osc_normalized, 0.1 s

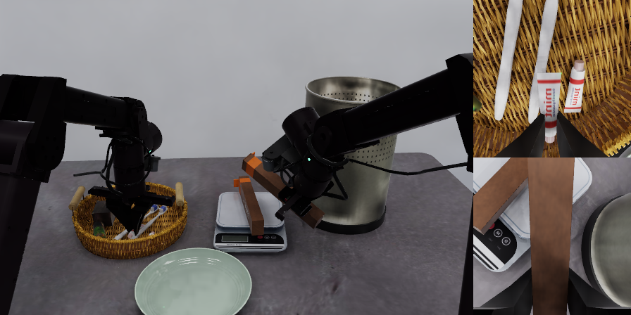R 391 -142 105, 55 9 -83, 62 -71 33, 23. L 403 187 46, -3 3 -100, -26 -97 -2, 9. Camera -327 3 545, 91 -3 -42, -3 -100 0

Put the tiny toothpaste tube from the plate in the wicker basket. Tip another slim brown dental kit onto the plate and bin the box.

[-0.024, -0.015, 0.002, -0.042, -0.065, 0.089, 0.58, 0.000, -0.001, -0.019, 0.000, 0.000, 0.000, 1.00]
